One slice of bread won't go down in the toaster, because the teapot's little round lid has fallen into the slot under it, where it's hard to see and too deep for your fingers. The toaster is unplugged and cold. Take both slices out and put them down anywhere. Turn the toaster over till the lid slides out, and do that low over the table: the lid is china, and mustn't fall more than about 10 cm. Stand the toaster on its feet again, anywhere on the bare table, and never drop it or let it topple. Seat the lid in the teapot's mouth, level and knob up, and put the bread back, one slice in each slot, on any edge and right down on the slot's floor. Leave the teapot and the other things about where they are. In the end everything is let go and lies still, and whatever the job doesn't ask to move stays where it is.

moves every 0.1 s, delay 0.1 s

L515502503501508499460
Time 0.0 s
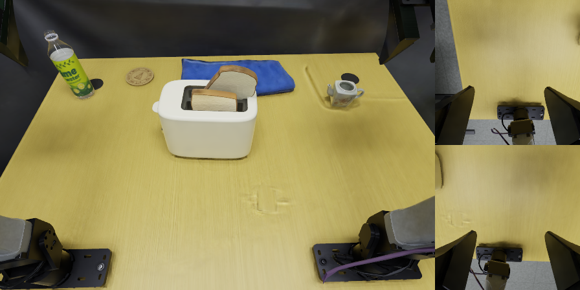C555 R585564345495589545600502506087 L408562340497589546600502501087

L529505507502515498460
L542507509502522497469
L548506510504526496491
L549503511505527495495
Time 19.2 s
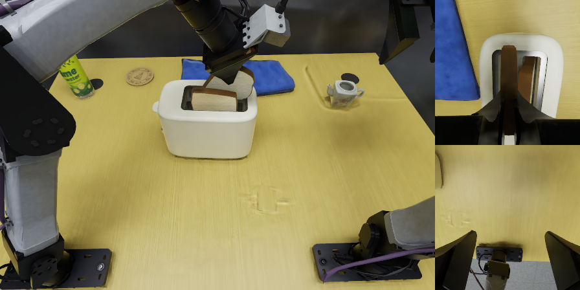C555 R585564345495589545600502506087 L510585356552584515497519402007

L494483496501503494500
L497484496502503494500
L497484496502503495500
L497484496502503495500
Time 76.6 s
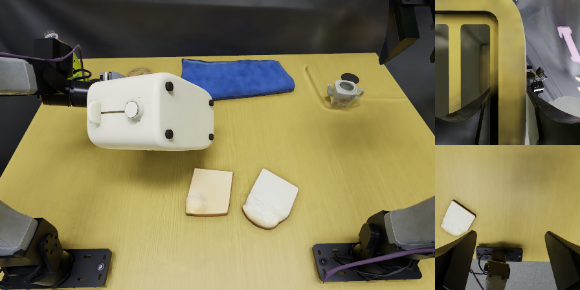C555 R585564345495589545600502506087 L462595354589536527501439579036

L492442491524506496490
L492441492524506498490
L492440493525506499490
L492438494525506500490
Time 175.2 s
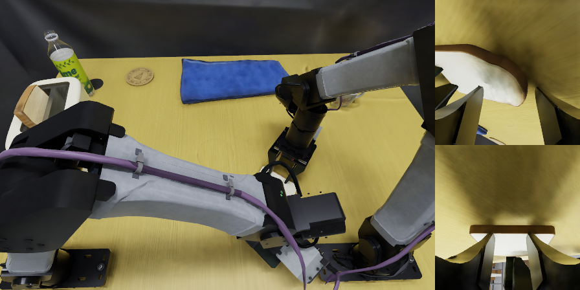C555 R541639325488598483582500443039 L528637299522594527431535437064

R504511505 L496502492495500503500
R504511505 L496502492495500503500
R504511505 L496502493495500503500
R504511505 L496502493495500503500
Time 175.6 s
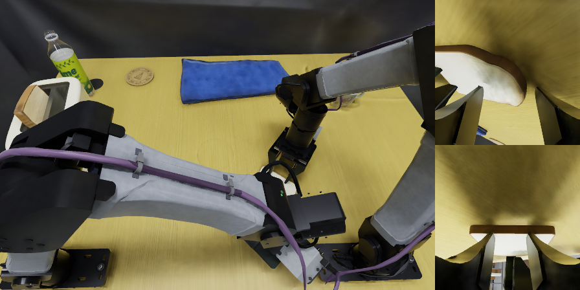C555 R541639325488598482582500443039 L528637298522594526431534436064

R504511505 L496502493495500502500
R504511505 L496502493496500502500
R504511505 L496502493496500502500
R504511505 L496502493496500502500
R504511505 L496502493496500502500
R504511505 L496502493496500502500
R504511505 L496502493496500502500
R504511505 L496502493496500502500
R504511505 L496502494496500502500
R504511505 L497501496497500502500
R504511505 L498501497
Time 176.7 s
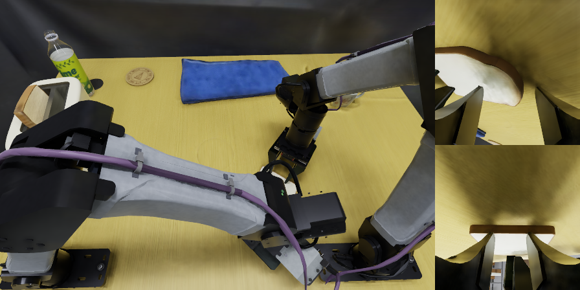C555 R541639325487598482582500443039 L527637297521595523430531436064

R504511505 L498501498
R504511505
R504511505
R504511505
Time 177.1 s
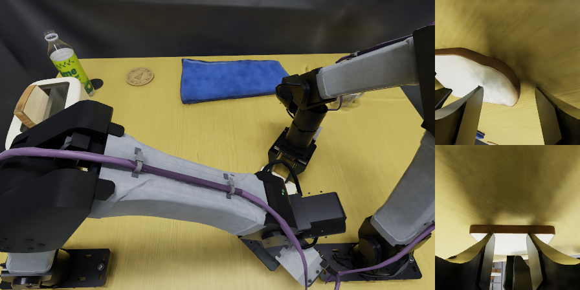C555 R541639325487598482582500443039 L527637297520595522430530435064

R503511503 L504500504
R502511502 L510500507
R501511500 L514499512502499499500
R500510500 L517498515503500497500
R501510500 L515497515503500496500
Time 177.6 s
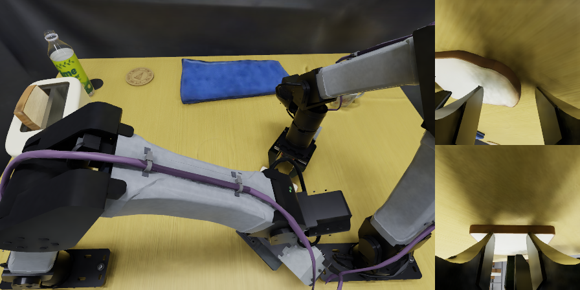C555 R541639325487598482582500443039 L528637297517596520429526435064

R500510499 L516497515504500495500
R500510498 L516496516505500495500
R499510497 L517495516505501495500
R499510497 L516495515505501495500
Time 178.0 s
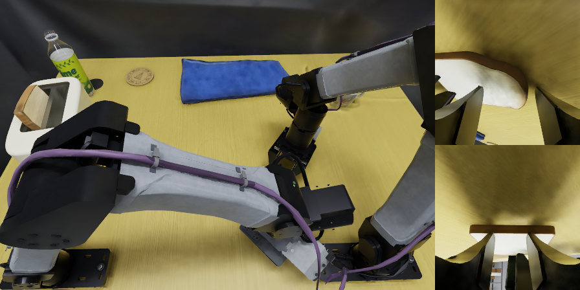C555 R541639325487598482582500443039 L529637299518596520430527434064

R499510497 L516495516505501495500
R499510497 L516494516505501495500
R499510497 L518494517505501496500
R499510497 L516494515505501496500
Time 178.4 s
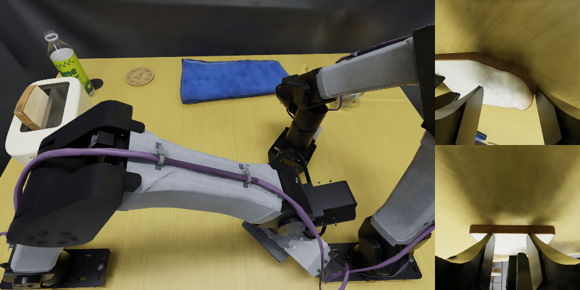C555 R541639325487598482582500443039 L531637300518596520430527433064

R500510497 L515494514505501495500
R499510497 L514494513506501494500
R499510497 L514494513506502494500
R500510497 L514494513506501494500
R500510497 L515494513506501494500
R500510497 L514494513506501494500
R499510497 L514494513506501494500
R500510497 L514494513506501494500
R500510497 L514494514506501494500
R500510497 L514494513506501494500
R499510497 L514494512505501494500
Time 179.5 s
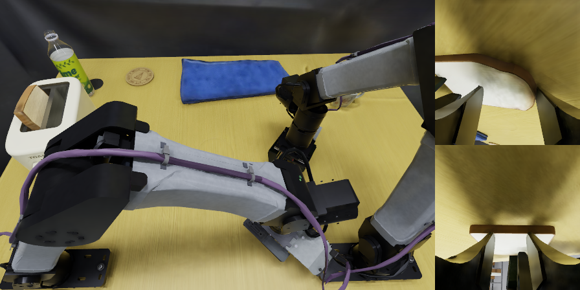C555 R541639325487598482582500443039 L531638300516597520430526434064

R500510497 L514494512505501494500
R500510497 L514494512505501494500
R500510497 L514494512505501494500
R500510497 L514494512505501494500
R500510497 L514494512505501494500
R500510497 L514494512505500494500
R500510497 L515491513509500489500
